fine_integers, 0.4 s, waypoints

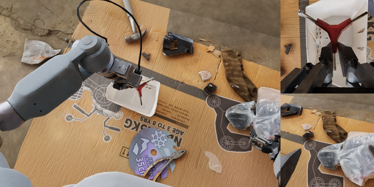R 423 -323 232, 79 22 -57, 26 -97 0, 101. L 458 146 190, 14 -33 -93, -97 13 -19, 10. Camera 97 22 1197, 32 9 -94, 26 -97 0
42345,-32293,23190,-26539,-3524,-13926,10140,45841,14570,19001,19253,-22792,5258,1013

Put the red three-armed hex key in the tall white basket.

42345,-32293,23190,-26539,-3524,-13926,10140,46748,14596,10188,19143,-22859,5230,0
